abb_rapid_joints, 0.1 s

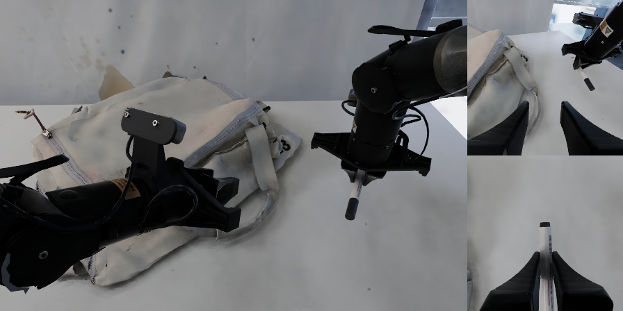R joints 18 107 -69 -18 45 54, 392 -232 86, 29 -16 -94, -43 -90 2, 12. L joints -50 88 -36 -10 -26 -5, 295 -2 165, 67 -61 -41, -61 -78 16, 35. Camera -2 -25 449, 78 1 -63, 0 -100 -1
T_ROB_R: MoveAbsJ [17.8,107.1,-69.3,-18.1,45.1,54.0], vmax, fine, tool0;
T_ROB_R: g_MoveTo 12.0;
T_ROB_L: MoveAbsJ [-50.0,88.4,-35.9,-10.1,-25.5,-4.8], vmax, fine, tool0;
T_ROB_L: g_MoveTo 35.5;

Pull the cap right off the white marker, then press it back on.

T_ROB_R: MoveAbsJ [13.4,109.9,-72.0,-14.1,41.7,40.3], vmax, fine, tool0;
T_ROB_R: g_MoveTo 0.0;
T_ROB_L: MoveAbsJ [-45.3,80.4,-36.3,-11.4,-12.9,-7.5], vmax, fine, tool0;
T_ROB_L: g_MoveTo 36.2;
